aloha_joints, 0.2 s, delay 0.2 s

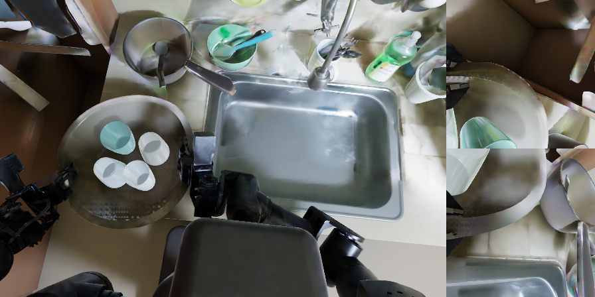R joints -17 -10 62 -115 -71 28 -73, 342 139 187, 66 33 -67, 20 -94 -27, 20. L joints 86 41 56 -140 96 21 21, 241 448 211, 68 6 -73, 36 -90 26, 17. Camera 138 31 985, 27 2 -96, 12 -99 2
[1.506, 0.707, 0.980, -2.443, 1.669, 0.375, 0.370, 0.16, -0.294, -0.175, 1.077, -2.007, -1.241, 0.492, -1.280, 0.19]

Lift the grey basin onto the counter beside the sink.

[1.511, 0.709, 0.982, -2.441, 1.675, 0.383, 0.368, 0.00, -0.294, -0.174, 1.081, -1.996, -1.244, 0.500, -1.281, 0.00]
